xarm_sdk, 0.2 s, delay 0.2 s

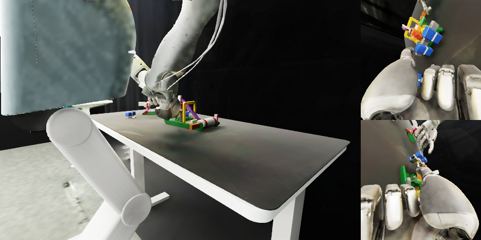R 363 7 86, 37 90 -22, -19 30 93, 31, tips -38 -76 202, -33 -111 201, -18 -75 101, 2 -78 93, 20 -85 82. L 475 171 83, -20 -93 -31, 23 26 -94, 75, tips -57 59 199, -58 146 199, -21 77 100, 0 79 94, 18 86 83. Camera -139 -683 200, 63 75 -19, 77 -64 0
right.set_servo_cartesian([363.4, 7.4, 85.9, 103.2, 16.3, 161.7])
right.set_gripper_position(276)
right.move_thumb(-37.7, -75.7, 202.3)
right.move_index(-33.2, -111.2, 201.2)
right.move_middle(-17.5, -75.4, 101.5)
right.move_ring(2.2, -77.7, 93.4)
right.move_little(20.0, -84.8, 81.7)
left.set_servo_cartesian([474.7, 171.5, 83.0, -108.2, 9.2, 164.6])
left.set_gripper_position(668)
left.move_thumb(-57.4, 59.2, 198.9)
left.move_index(-58.3, 146.5, 198.9)
left.move_middle(-20.6, 77.5, 100.0)
left.move_ring(-0.4, 79.2, 93.9)
left.move_little(17.9, 86.0, 82.7)

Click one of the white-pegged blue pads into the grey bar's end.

right.set_servo_cartesian([363.1, 7.7, 85.9, 103.1, 16.3, 161.7])
right.set_gripper_position(289)
right.move_thumb(-37.5, -76.1, 202.2)
right.move_index(-33.0, -110.8, 201.0)
right.move_ring(2.3, -77.5, 93.5)
left.set_servo_cartesian([495.9, 171.7, 83.1, -119.0, 13.2, 161.3])
left.set_gripper_position(692)
left.move_thumb(-57.3, 59.4, 198.9)
left.move_index(-58.2, 146.2, 198.9)
